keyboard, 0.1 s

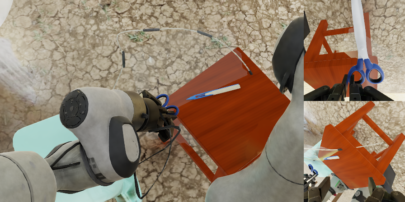R 374 1006 528, -60 70 -39, 80 53 -27, 72. L 44 1035 379, 51 82 27, -48 1 88, 7. Camera 1432, 0 93 38, 100 0 0

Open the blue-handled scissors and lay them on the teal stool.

R> f3 w1 i1 q2 j2 x1 L> a12 s1 x7
